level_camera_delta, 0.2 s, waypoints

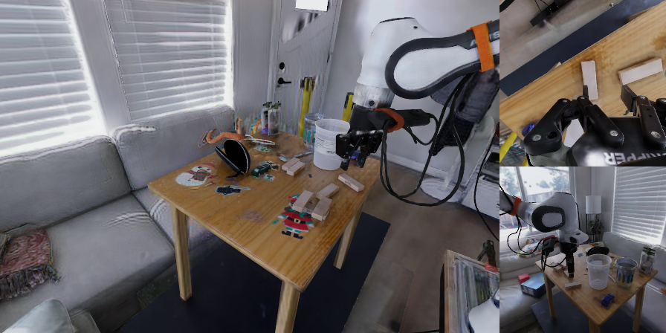R 292 332 590, -2 100 0, -94 -2 -35, 52. Camera 404, 1 50 86, 100 -2 0

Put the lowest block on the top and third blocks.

R516497507500493497500
